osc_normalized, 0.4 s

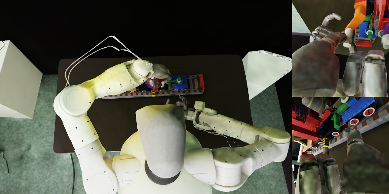R 388 -121 108, 94 27 -23, 25 -96 -9, 56, tips -38 -63 203, -34 -127 203, -15 -76 99, 4 -80 92, 22 -87 79. L 431 -49 235, -15 -11 -98, 60 -80 0, 13, tips -30 93 191, -30 114 191, -12 79 97, 5 80 91, 24 86 80. Camera 3 52 1301, 32 -1 -95, -7 -100 -1

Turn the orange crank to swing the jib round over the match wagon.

[0.000, 0.000, 0.000, 0.000, 0.000, 0.000, -0.22, 0.000, 0.000, 0.000, 0.000, 0.000, 0.000, 0.000, 0.000, 0.000, 0.000, 0.000, 0.000, 0.000, 0.000, 0.000, -0.057, 0.076, 0.002, 0.000, 0.000, 0.000, 0.99, 0.000, 0.000, 0.000, 0.000, 0.000, 0.000, 0.000, 0.000, 0.000, 0.000, 0.000, 0.000, 0.000, 0.000, 0.000]
